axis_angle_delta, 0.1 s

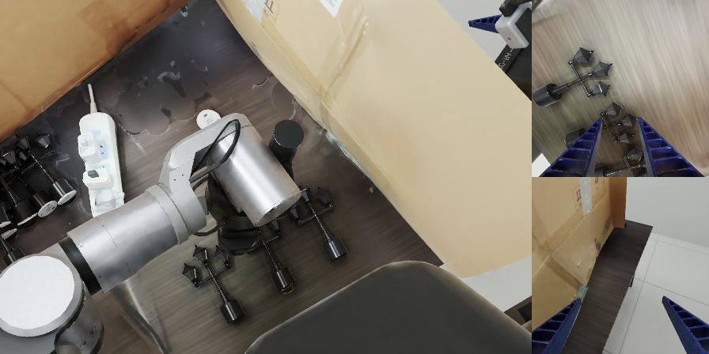R 349 -407 234, 76 33 -56, 41 -91 1, 103. L 312 -17 78, 1 19 -98, 92 -39 -7, 46. Camera 158 9 1013, 20 -12 -97, -49 -87 0

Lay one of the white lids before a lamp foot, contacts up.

left position: 1.4 0.9 -0.3; rotation: -0.05 -0.32 -0.95 19.0; gripper: 5.1
